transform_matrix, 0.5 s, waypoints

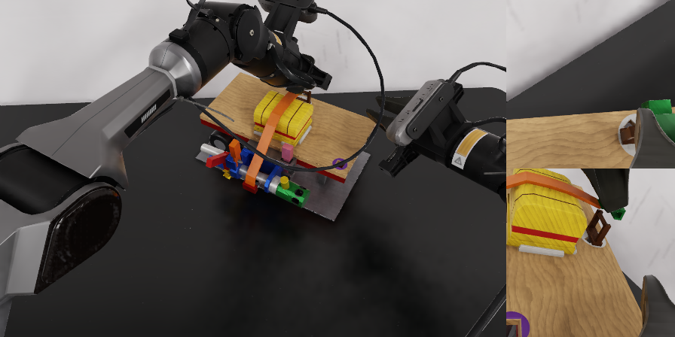R 447 -150 150, 79 56 -24, 60 -66 45, 16. L 528 -46 145, 51 -45 -73, -59 -80 8, 23. Camera 14 19 567, 62 2 -78, -1 -100 -3
right matrix: -0.088 0.602 0.793 0.447 0.500 -0.662 0.558 -0.150 0.861 0.446 -0.243 0.150; gripper: 0.016
left matrix: 0.624 -0.594 0.508 0.528 -0.395 -0.800 -0.451 -0.046 0.675 0.081 -0.734 0.145; gripper: 0.023

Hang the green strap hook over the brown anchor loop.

right matrix: -0.088 0.603 0.793 0.447 0.502 -0.661 0.558 -0.150 0.860 0.447 -0.245 0.151; gripper: 0.017
left matrix: 0.629 -0.592 0.504 0.525 -0.401 -0.802 -0.442 -0.044 0.666 0.076 -0.742 0.133; gripper: 0.000
